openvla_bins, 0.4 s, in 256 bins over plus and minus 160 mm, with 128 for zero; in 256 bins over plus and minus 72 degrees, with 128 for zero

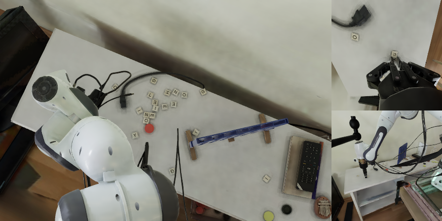R -299 -4 1265, 0 14 99, -44 89 -12, 17. Camera 1266, 0 -14 -99

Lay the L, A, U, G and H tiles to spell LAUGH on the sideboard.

128 128 128 128 128 128 110
